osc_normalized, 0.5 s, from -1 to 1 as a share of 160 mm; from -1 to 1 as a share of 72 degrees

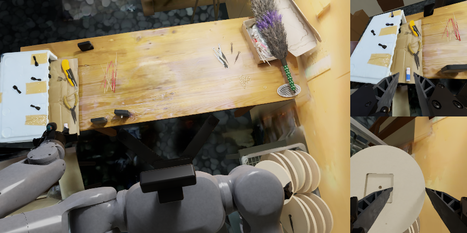R -69 -464 243, 41 -77 -48, 6 -51 86, 71. L 284 403 399, 57 21 -79, 2 -97 -24, 31. Camera 97 -17 1287, 19 -3 -98, -15 -99 0

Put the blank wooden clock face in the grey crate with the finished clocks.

[-0.003, 0.005, -0.360, 0.000, 0.000, 0.002, 0.26, 0.000, 0.000, 0.000, 0.000, 0.000, 0.000, 0.22]
